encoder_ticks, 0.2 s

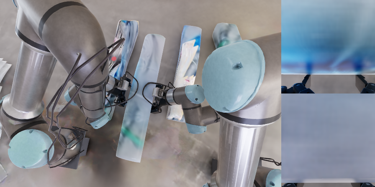R joints 113 -45 140 -203 -59 121, 293 37 85, 4 58 -82, 100 -6 1, 88. L joints 48 -43 149 -218 -114 -133, 299 140 85, -3 -52 -85, -100 7 0, 87. Camera 80 34 937, 27 6 -96, 15 -99 -2
3329,1542,3637,-257,1377,3426,88,2589,1563,3744,-428,751,534,87

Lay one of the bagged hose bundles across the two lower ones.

3331,1528,3638,-255,1386,3430,88,2588,1547,3745,-429,741,531,88
